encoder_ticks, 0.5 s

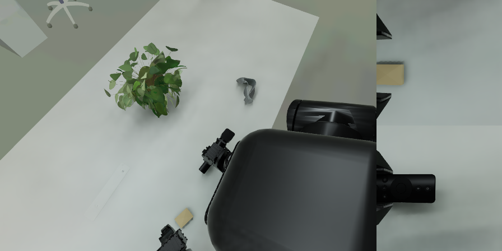R joints 33 -7 22 -116 -87 -31 -82, 181 -175 54, 1 -1 -100, -99 16 -1, 37. L joints -17 58 -90 -142 121 -68 76, 164 185 136, 0 0 -100, 94 -33 0, 71. Camera 183 43 954, 19 -34 -92, -87 -50 0
2428,1970,2299,723,1057,1691,1111,37,1851,2702,1026,437,3425,1270,2913,71

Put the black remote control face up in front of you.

2386,1967,2427,822,1045,1616,1175,0,1851,2702,1026,437,3425,1270,2913,72
